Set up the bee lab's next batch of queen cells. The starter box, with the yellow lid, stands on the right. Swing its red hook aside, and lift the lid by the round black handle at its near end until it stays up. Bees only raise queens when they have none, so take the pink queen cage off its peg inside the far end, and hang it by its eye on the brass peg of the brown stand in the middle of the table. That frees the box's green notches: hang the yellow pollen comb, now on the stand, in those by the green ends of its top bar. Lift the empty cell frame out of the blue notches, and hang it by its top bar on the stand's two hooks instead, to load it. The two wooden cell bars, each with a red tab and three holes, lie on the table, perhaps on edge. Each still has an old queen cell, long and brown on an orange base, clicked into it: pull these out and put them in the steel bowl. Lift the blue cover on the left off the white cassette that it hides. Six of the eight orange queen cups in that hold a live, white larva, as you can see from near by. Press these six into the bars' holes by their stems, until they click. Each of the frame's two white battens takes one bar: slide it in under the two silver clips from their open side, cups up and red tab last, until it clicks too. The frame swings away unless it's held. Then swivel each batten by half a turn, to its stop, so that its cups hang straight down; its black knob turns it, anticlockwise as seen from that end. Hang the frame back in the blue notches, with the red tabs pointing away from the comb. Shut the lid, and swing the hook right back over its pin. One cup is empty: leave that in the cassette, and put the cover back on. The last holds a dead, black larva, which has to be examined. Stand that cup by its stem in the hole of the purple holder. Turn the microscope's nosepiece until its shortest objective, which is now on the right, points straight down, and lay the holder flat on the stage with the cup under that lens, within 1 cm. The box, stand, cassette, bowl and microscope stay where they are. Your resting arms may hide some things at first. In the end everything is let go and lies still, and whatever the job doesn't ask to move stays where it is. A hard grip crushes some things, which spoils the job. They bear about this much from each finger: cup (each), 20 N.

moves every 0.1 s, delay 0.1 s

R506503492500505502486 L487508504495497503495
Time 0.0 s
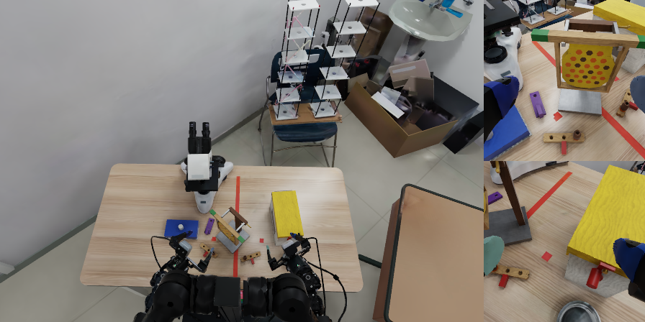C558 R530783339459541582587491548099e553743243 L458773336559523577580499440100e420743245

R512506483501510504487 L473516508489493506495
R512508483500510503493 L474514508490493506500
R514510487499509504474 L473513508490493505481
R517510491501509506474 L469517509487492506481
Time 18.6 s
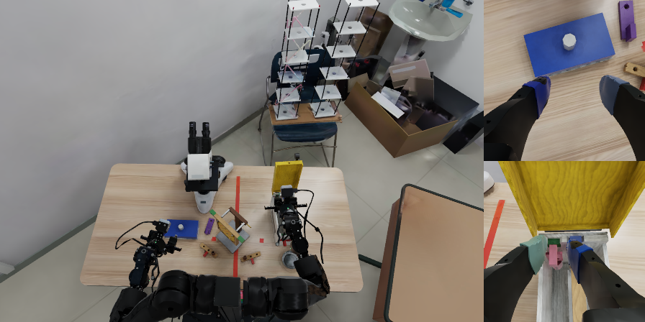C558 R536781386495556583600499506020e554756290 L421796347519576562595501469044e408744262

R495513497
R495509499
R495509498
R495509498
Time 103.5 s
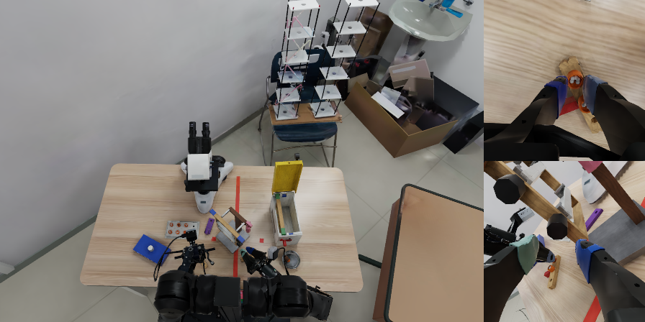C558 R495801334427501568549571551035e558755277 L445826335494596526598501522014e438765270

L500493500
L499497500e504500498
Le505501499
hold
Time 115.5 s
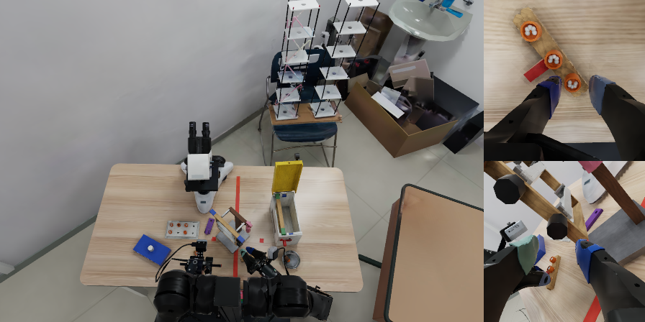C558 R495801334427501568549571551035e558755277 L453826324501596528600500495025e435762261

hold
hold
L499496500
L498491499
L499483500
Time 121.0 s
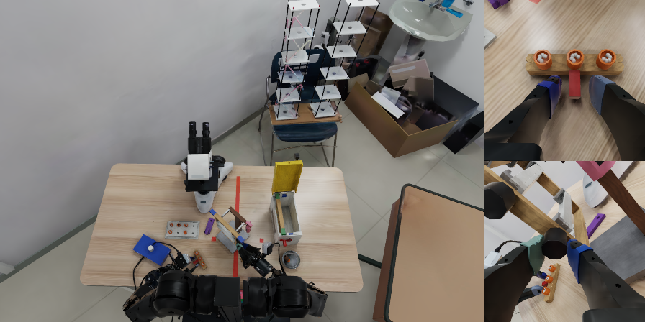C558 R490801340427501568549571551020e554758280 L446828327568557547557501418019e413753273

L499501499499500500488
L499501498499500500492
L500501499500500500492
L500501499500500500492
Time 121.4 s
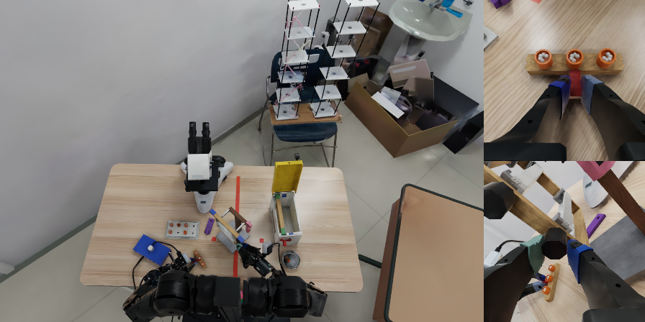C558 R490801340427501568549571551020e554758280 L446828327568556547557501418009e413753273

L499494499
L498486499
L507476504500498500492
Re502498505 L517471509500496500492
Re502498505 L517477507
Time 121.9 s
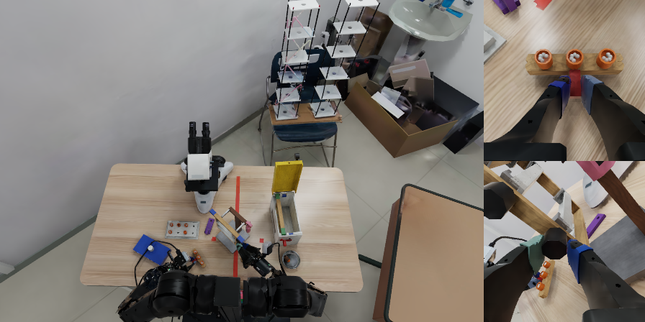C558 R490801340427501568549571551020e554758280 L446822328565559548559501419009e410750270

L519479508501498498492
L520480511500495500492
L524477513502495498492
L524477513501495498492
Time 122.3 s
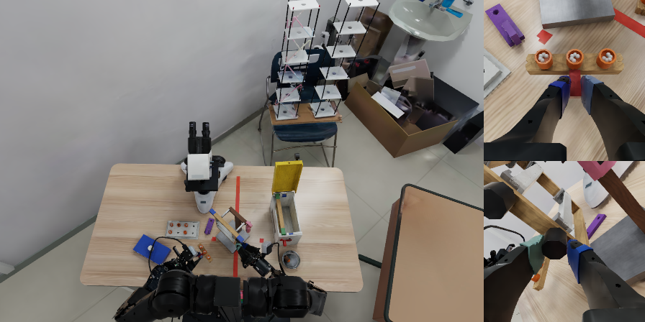C558 R489801340427501569549571550020e554758281 L454814331563558551563501422009e410748266

L525476513500494499492
L523476512501495499492
L521479510501497498492
L517484509501497499492
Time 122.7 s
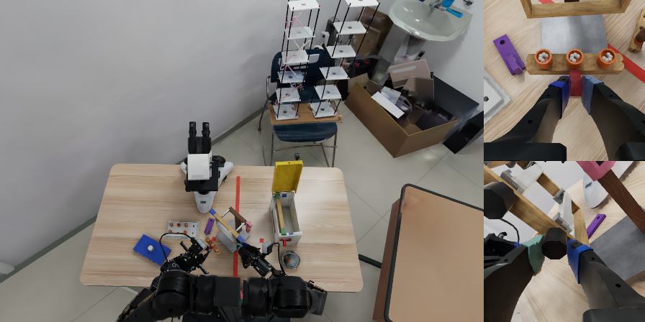C558 R490801340427501568549571551020e554758281 L462806336560558555568500427009e412749264

L515485510502497499492
L513486509501497499492
L511488507
L510490506501498498492
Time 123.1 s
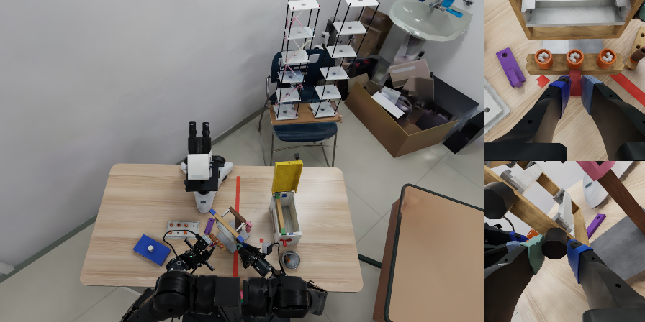C558 R490801340427501568549571551020e554757281 L467802338557559558571501429009e414751264

L506494504
L505497504
L505498506
L507498507
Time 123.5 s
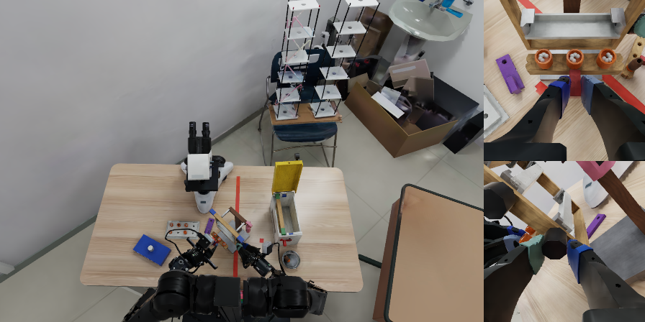C558 R490801340427501568549571551020e554757281 L469800340557558559572500430009e415752264

L506499507
L505499506
L503499504
L502499502
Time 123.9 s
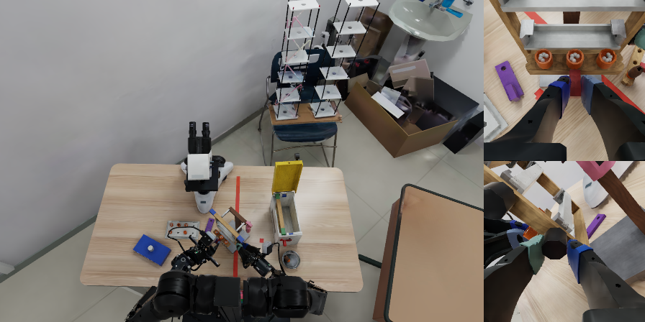C558 R490801340427501569549571551020e554757281 L471800342557557559572500430009e416754266

hold
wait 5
L502500502
L503499505
L505499507500501500492
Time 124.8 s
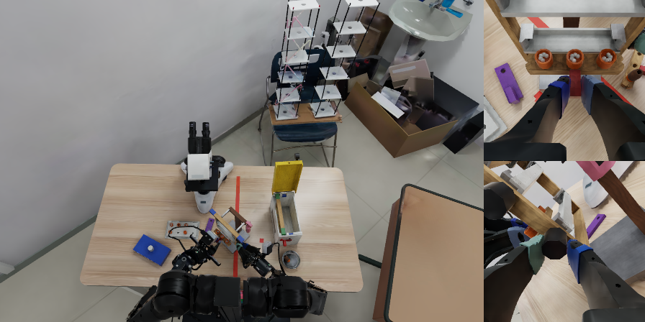C558 R490801340427501569549571551020e554757281 L472799343557557559572499431009e417755267

L505500507
L506500507
L506501506
L505500504
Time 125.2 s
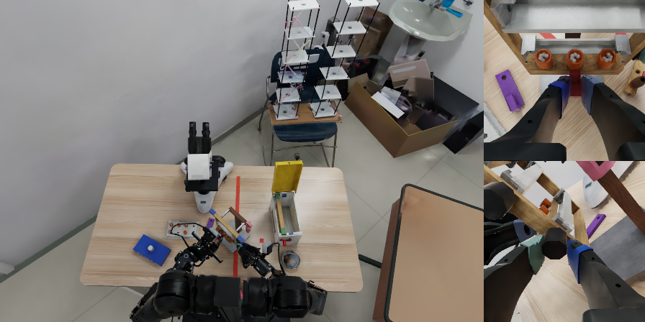C558 R490801340427501569549571551020e554757281 L474799345557557559572500431009e418756269

L504501503
L505501505
L504500504
L504500504
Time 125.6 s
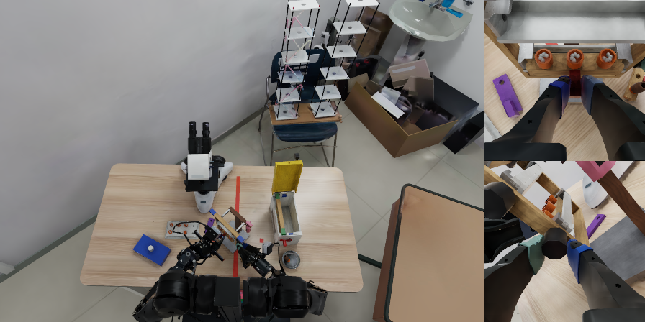C558 R490801340427501569549571551020e554757281 L475800347557557559572499430009e420758271

L505500505
L505500504
L502500502
hold
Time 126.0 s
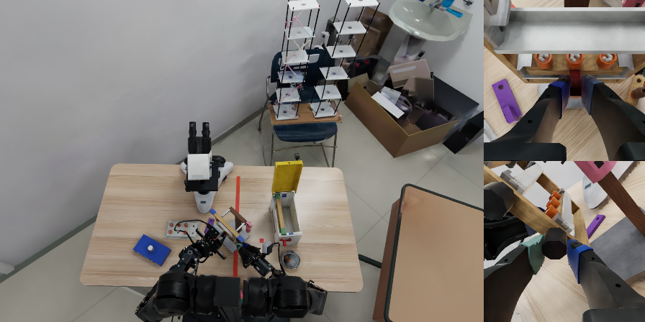C558 R490801340427501569549571551020e554757281 L477800348557557559572499430009e421759272

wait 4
L500500500500500500515
L500500500500500500515
L500500500500500500512
hold
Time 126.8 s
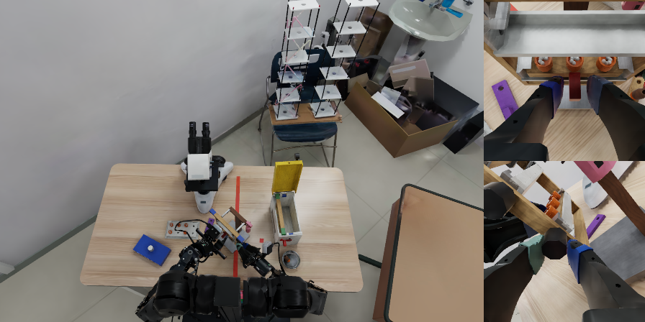C558 R490801340427501569549571551020e554757281 L477800349558557559572499430022e421759272

hold
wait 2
L494497494
L488494488
L481492481
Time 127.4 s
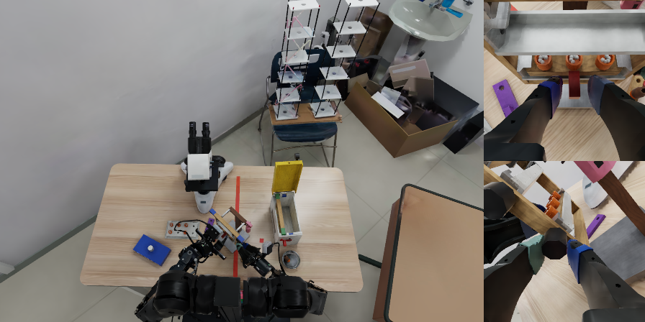C558 R490801340427501569549571551020e554757281 L476799347557557559571500430024e420758271

L480491479
L483492481
R500500500514500488490 L492495490
R500500501527500475490 L498498497
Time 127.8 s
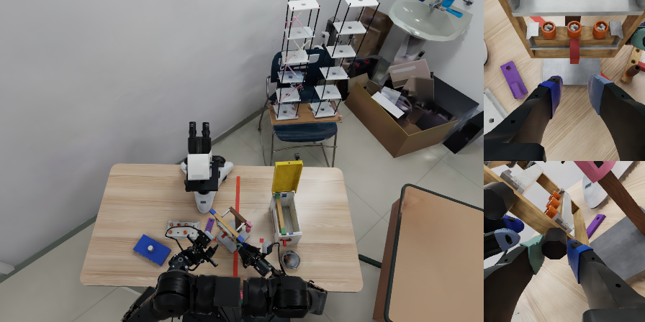C558 R490801340427501568551567553020e554757281 L469797341557558559571500430024e414752265

R502500501531501471490
R501499501531500471490
R500499501531500471490
R501499502531500471490
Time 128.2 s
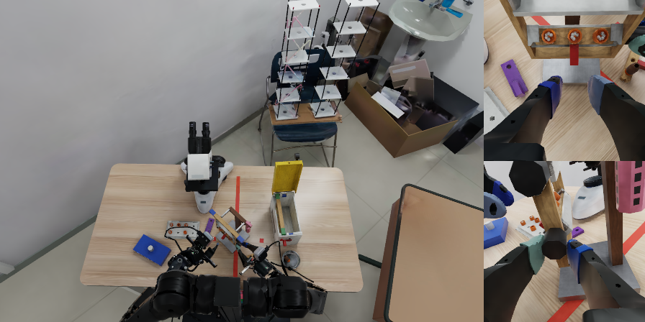C558 R489801340427502569568514572020e554757282 L469796340557557559571500430024e414751265

R501499501531499471490e499501497
R501499502532500471490e499501496
R502499503532501472490
R501500502531501472490
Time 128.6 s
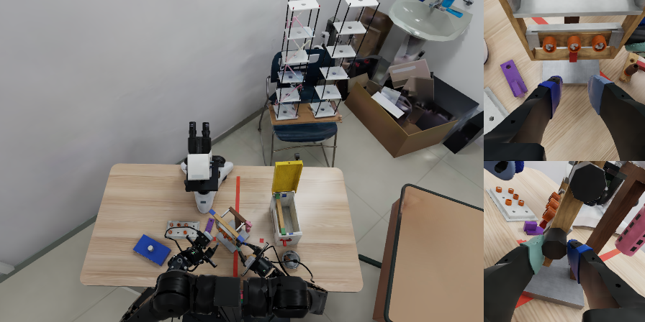C558 R490801340427502568559453565020e555757281 L469796340557557559572500430024e414751265

R500500501518500484490
R501500501505501495490e499501495
R502500501501501499515e499501494
R501500501500501500515
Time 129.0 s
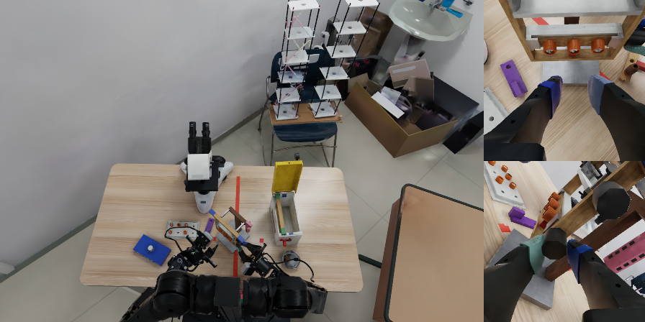C558 R490801340427502568547429552021e555757282 L469796340557557559572500430024e414751264

R500500501500500500510
hold
hold
hold
R500500500487501512500
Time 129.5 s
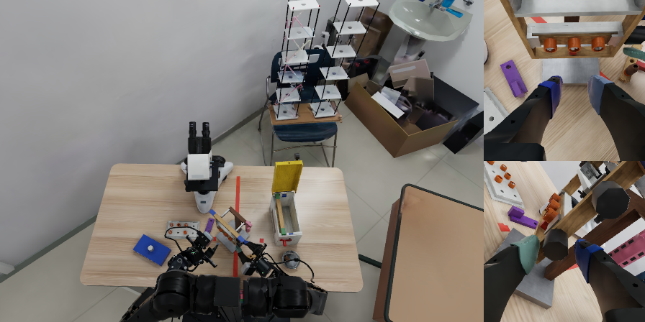C558 R490801340427502569547429552033e554757281 L469796340557557559572500430024e414751264

R500500500474501524500
R499499499469500529500
R499499499469500530500
R500498500470501530500
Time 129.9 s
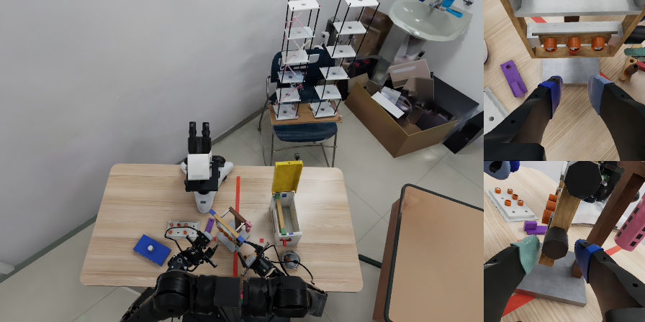C558 R490801340427503569565471570033e554758280 L469796340557557559572500430024e414751264

R500499499470501529500
R500500499470500529500
R500500499470500529500
R500501500469500528500e496502492
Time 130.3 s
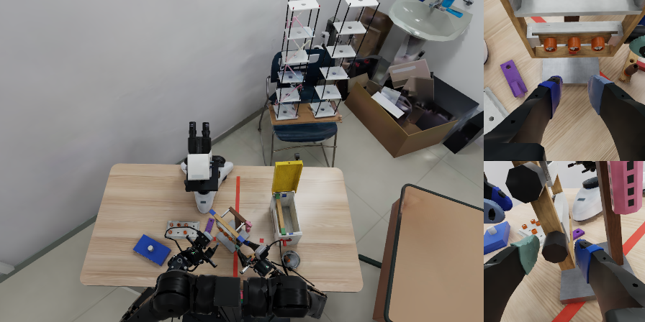C558 R490800340427500569565533568033e553758279 L469796340557557559572500430024e414751264

R501501499469500528500e497502492
R501500500482501517500
R500500499496500504500
R499500499500500500475
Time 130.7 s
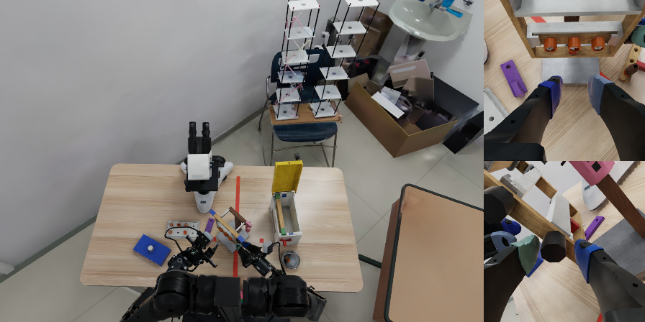C558 R490801340428501569549571551033e552759277 L469796340557557559572500430024e414751264

R500500499500500500475
R500500500500500500487
R501501500500500500489
R501501500500500499489
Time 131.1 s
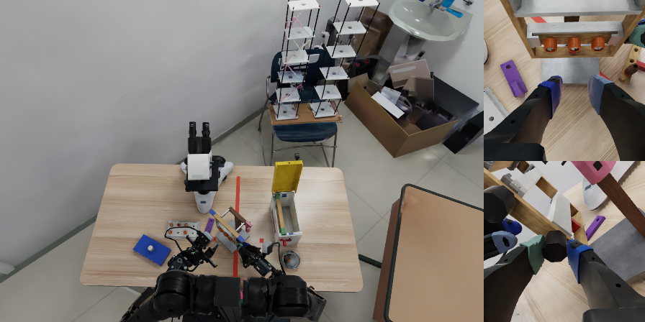C558 R490800340428501569549571551020e552759277 L469796340557557559572500430024e414751264

R500500500500500499489
R501500500513500487490
R500500500527499475490
R500500500532499471490
R500501500531500471490
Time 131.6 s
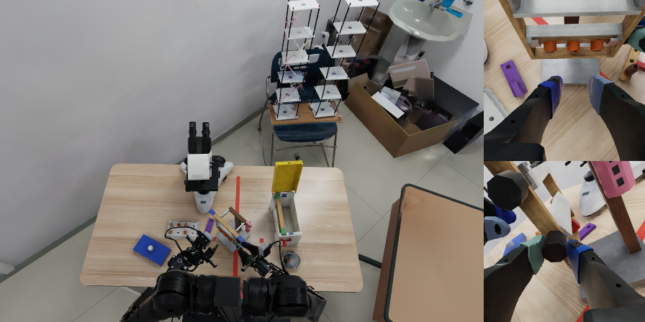C558 R490800340427501569562543565020e552759277 L469796340557557559572500430024e414751264

R501501500531500470490
R501500500531499470490
R501501500531499470490
R501501500531499470490
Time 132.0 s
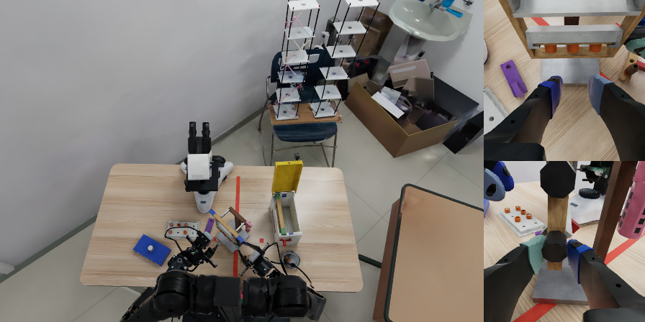C558 R489801340428501569568481571020e553759278 L469796340557557559572500430024e414751264

R501501500531499470490
R502501500531499470490
R501501500518500483490e499501497
R501501500504500495490e498501494
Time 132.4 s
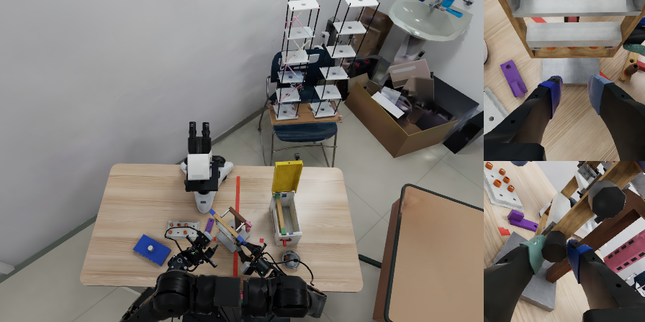C558 R490801341428501569548430552020e553758279 L469796340557557559572500430024e414751264

R500502498499500500514
R499502497499499500514
R499501498500499500511
hold
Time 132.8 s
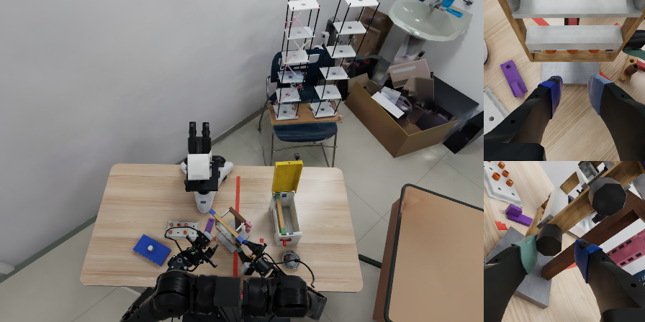C558 R490801340428502569547428551032e553758278 L469796340557557559572500430024e414751264

hold
hold
hold
R505500496
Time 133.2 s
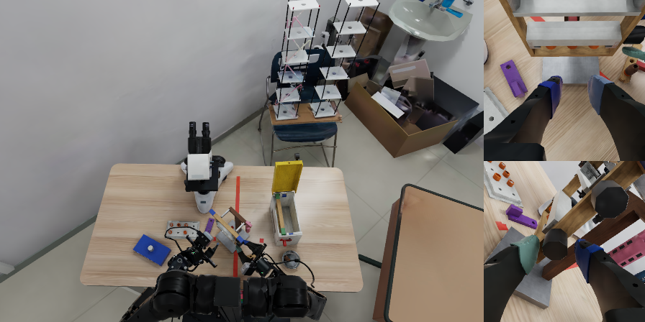C558 R490801340428502569547428551033e553758278 L469796340557557559572500430024e414751264

R510500492
R512500491
R511500496
R508499497e500500487
